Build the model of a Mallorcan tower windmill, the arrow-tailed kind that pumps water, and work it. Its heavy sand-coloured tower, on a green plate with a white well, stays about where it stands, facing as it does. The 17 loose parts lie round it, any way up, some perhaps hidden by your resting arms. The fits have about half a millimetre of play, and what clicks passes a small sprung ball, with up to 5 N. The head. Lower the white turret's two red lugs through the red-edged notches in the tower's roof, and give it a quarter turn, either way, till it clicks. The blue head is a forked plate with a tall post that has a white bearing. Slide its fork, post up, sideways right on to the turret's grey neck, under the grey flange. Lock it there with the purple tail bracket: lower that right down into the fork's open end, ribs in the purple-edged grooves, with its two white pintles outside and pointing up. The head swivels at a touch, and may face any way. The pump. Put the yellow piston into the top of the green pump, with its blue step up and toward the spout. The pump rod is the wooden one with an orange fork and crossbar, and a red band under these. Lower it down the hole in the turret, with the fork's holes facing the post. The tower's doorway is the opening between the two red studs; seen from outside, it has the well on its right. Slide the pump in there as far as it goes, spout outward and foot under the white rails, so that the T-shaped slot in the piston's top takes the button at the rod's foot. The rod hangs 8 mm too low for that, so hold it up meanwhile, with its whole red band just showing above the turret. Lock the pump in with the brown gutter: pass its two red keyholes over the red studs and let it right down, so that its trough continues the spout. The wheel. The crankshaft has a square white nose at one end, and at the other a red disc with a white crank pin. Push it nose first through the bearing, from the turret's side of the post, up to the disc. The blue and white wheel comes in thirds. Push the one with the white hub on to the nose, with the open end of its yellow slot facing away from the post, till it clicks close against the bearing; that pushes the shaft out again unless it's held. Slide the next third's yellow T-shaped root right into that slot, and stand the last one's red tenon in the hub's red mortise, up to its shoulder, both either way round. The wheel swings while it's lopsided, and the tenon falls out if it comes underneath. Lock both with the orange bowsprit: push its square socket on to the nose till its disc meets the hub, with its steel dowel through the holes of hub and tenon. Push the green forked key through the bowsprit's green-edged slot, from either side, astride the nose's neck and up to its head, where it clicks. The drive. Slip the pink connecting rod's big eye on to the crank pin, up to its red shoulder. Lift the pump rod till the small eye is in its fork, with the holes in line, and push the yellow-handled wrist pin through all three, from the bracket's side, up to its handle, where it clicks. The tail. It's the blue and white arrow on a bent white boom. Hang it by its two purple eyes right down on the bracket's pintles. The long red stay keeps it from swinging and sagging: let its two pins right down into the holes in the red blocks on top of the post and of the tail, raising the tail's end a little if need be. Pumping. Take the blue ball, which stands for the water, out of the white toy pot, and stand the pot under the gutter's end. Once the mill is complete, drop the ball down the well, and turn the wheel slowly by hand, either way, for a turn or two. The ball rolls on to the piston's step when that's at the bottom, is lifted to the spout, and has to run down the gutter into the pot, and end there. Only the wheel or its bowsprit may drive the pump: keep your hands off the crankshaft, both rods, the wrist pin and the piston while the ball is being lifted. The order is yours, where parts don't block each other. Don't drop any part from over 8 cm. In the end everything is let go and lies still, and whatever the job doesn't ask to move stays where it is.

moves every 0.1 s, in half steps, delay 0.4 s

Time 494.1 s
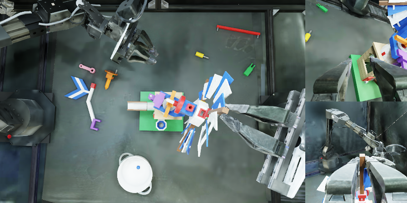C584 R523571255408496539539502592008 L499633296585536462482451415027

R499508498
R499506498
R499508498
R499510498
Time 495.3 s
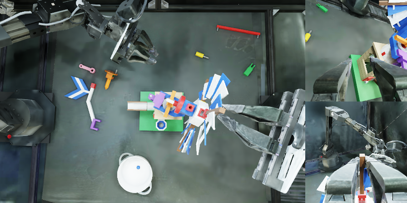C584 R523574255408496539539502592008 L499633296585536462482451415027

R499504498501500502493
R500506497504500505493
R502508496505500506493
R503508495507500508493
R503504495504500505493
R502500496
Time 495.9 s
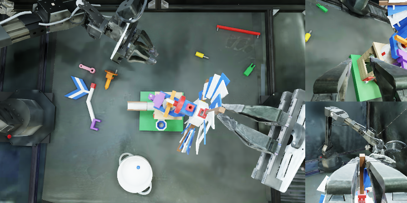C584 R523575256408495539539502592008 L499633296585536462482451415027

hold
hold
hold
hold
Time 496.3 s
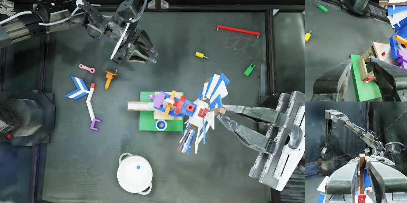C584 R523575255409491539539501592008 L499633296585536462482451415027

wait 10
R500502500
R500506500
R500506500
hold
hold
hold
hold
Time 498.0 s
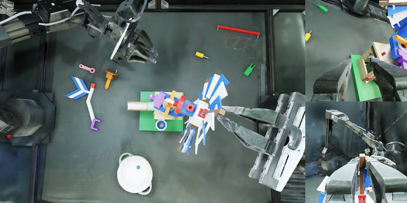C584 R523576255408490539539501592008 L499633296585536462482451415027

hold
R500504500
R498508501
R498508501
R498508501
R500508503
R500508503
R500506503
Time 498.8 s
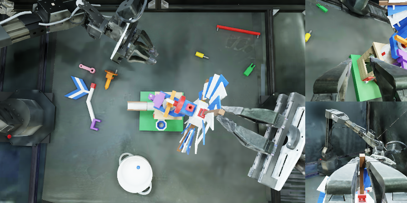C584 R523577255408490539539501592008 L499633296585536462482451415027

R501504504
hold
hold
hold
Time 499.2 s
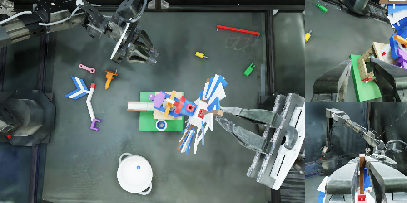C584 R523578255408490538539501592008 L499633296585536462482451415027

hold
R500504503
R498508501
R500508500503502500493
R499508498
R500506497
R499506496
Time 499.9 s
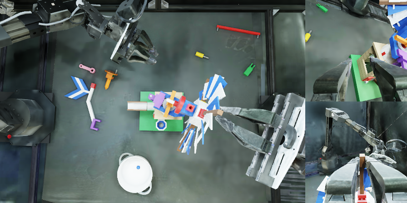C584 R523579255408490539539501592008 L499633296585536462482451415027

R500508494
R499508496
R499508496
R499510496497498497493
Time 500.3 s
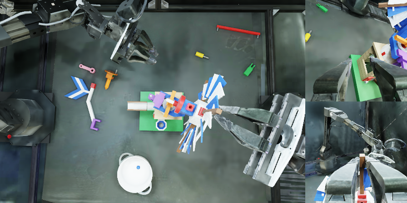C584 R523580255409490540540500592008 L499633296585536462482451415027

R500510497
R500512497
R500510497
R500508497
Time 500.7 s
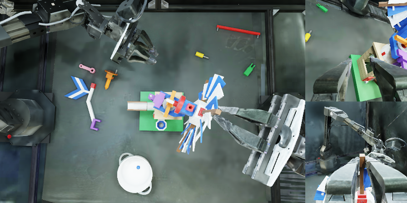C584 R523581255409490540540501592008 L499633296585536462482451415027

R499510498
R497510497
R499508498
R499508498
R499506498
R499504498
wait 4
R500504500
hold
R500506500
R499504498
R500502500
R500500500
hold
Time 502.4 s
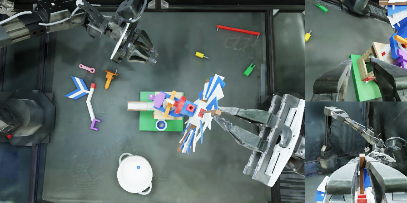C584 R523581255409490539539501592008 L499633296585536462482451415027

hold
R499500498500500500515
R500498500500500500515
R499498498501500502511
R500494500
R500494500
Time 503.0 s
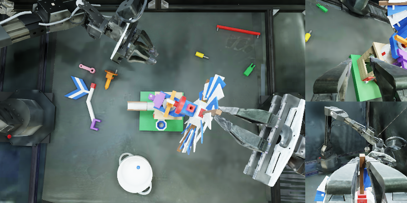C584 R523581255409491539539502592010 L499633296585536462482451415027

R500492500
R501494502
R507494499
R514496495
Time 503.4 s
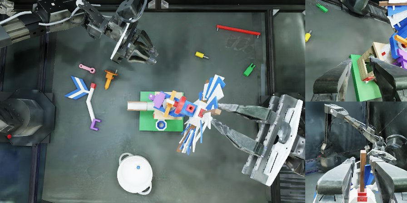C584 R523582255408491539539501592021 L499633296585536462482451415027

R519498491
R520496493
R514496495
R513496497
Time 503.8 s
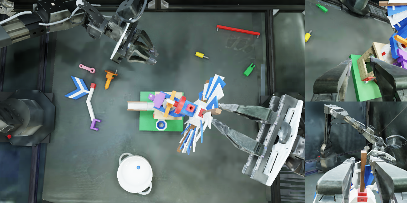C584 R524582255409491539540501592021 L499633296585536462482451415027

R513498497
R514498495
R513498497
R513498497
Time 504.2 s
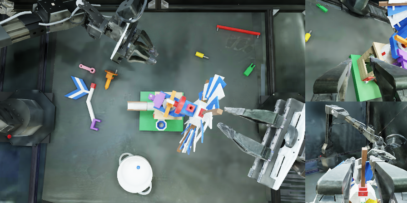C584 R526582253409491539539502592021 L499633296585536462482451415027

R511498498
R510498496
R510498496
R510496496
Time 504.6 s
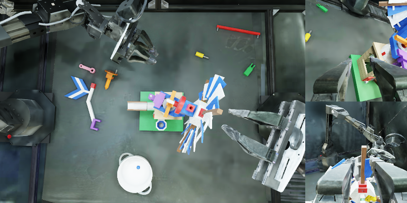C584 R528582252409491539539502592021 L499633296585536462482451415027

R510496499
R509500498
R510498496
R510500496
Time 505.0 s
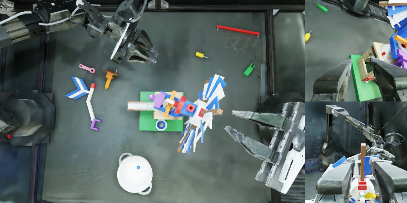C584 R530582252409490539539502592021 L499633296585536462482451415027

R510498496
R509498498
R507498499
hold
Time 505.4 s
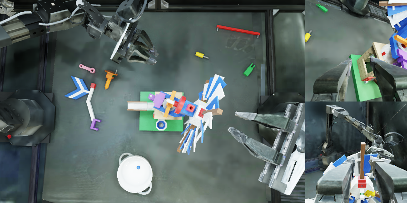C584 R531582251409490539539502592021 L499633296585536462482451415027

hold
hold
hold
hold
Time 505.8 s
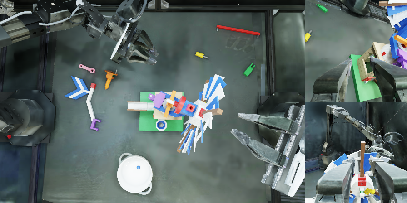C584 R532582251409490539539502592021 L499633296585536462482451415027

hold
hold
L476514500495490512500
L452526502490482525500
L437534504486476533500
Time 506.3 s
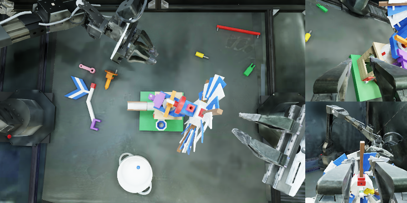C584 R532582251409490539539502592021 L499633296585536462482451415027

L431536507488474535500
L430538508488474535509
L430540505488476535509
L429540504489476536512
L429540504489476536508
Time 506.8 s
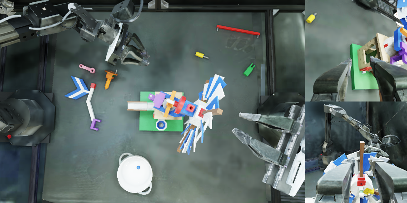C584 R532582251409490539539502592021 L490638296582548469502442418027

L429540504490476535515
L429542506489476536511
L429542506489476536508
L429542504489476536500
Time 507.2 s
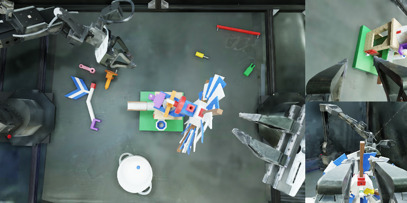C584 R532582251409490539539502592021 L478644296574562475527438426042

L452532502494486524500
L456528504494488521500
L454528503493486522500
L454528503493484522500
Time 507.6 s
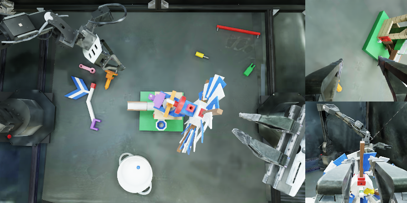C584 R532582251409490539539502592021 L466651296563575480551441438055

L467522502498490515500
L472520501496494514500
L476518503496492514500
L473518502495492512500
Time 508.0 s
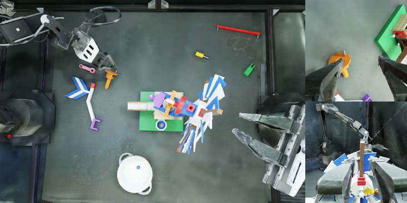C584 R532582251409490539539502592021 L460654296556581481561444444055

L476518500496494511500
L476516503496494511500
L477516501496494511500
L477516501496494511500
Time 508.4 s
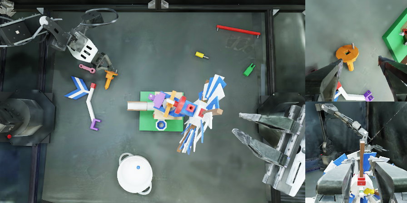C584 R532582251409490539539502592021 L456656296551584482568448449055

L482514500497494508500
L487512501500496506500
L490510501
L493508501
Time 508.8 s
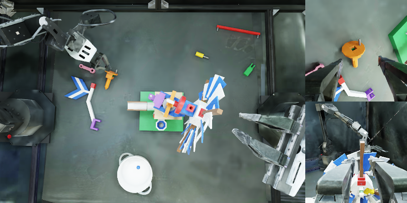C584 R532582251409490539539502592021 L453658297547586482572450452055

L494508500
L496508501
L494506500
L496504501
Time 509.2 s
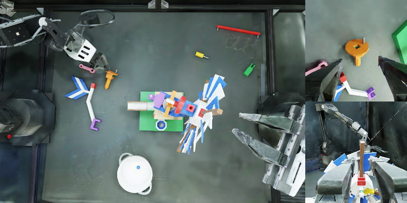C584 R532582251409490539539502592021 L452659297546587482574452453055

L497504500
hold
hold
hold
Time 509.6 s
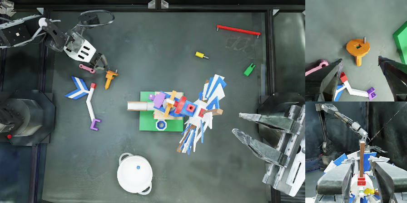C584 R532582251409490539539502592021 L451659297545588482575452454055

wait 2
L509520498
L516534494497500500500
L519538491
L515526490
L512522489
L511522491
L512522492
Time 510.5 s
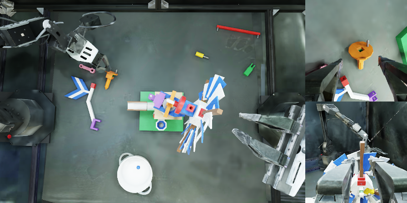C584 R532582251409490539539502592021 L453663297545588482576452455055

L512518492
L512518492
L511516491
L509514492
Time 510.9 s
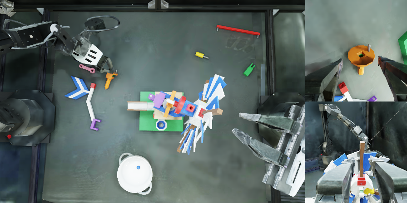C584 R532582251409490539539502592021 L454666296545587482576452455055

L508514491
L506510492
L503508492
L503504495
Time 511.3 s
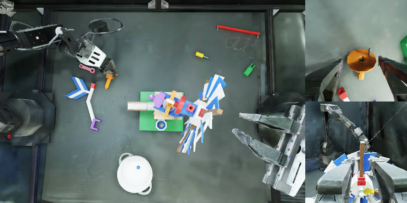C584 R532582251409490539539502592021 L456669296545587482576452455055

L502504493
L500502494500504500460
L502502496500504500460
L502502496500502500460
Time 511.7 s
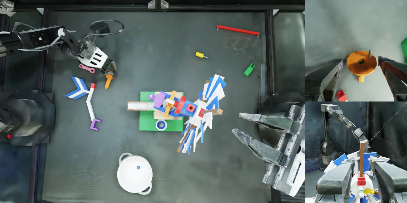C584 R532582251409490539539502592021 L457670295545587482576452456055

L500500497500502500460
L500500497500502500460
L500502497
hold
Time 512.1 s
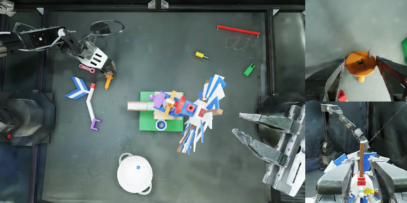C584 R532582251409490539539502592021 L457670295545587482575452455047

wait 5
R502492509494502502500 L500494500
R503484516487506506500 L500488500
R508474525479508510500 L501480502
R509468529476510513500 L501476504
R509468529478508511500 L505464509
R509470529479508513500 L507454515505496496490
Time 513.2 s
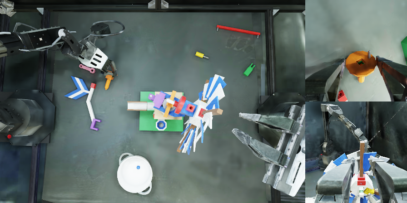C584 R533582251409491540540503592021 L457670294545587481575452454047

R509470529479508513500 L509448516505496496490
R508470527479508513500 L509448516505498496490
R507476520484506509500 L507456515505498496490
R507478520485506507500 L516458518503494492490
